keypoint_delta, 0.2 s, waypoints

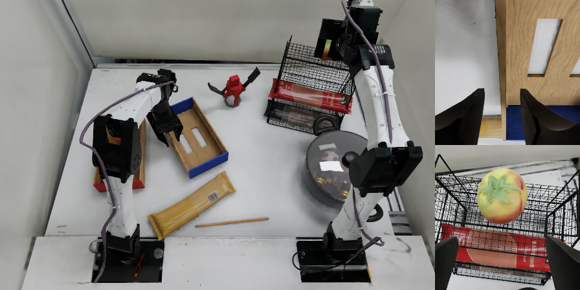R 355 625 681, 13 49 86, 99 0 -15, 87. L -154 884 519, 0 100 -1, 87 0 49, 37. Camera 951, 1 87 49, 100 -1 0

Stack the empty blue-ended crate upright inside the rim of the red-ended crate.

R501500500495499500504500499 L497515503505500505497500500
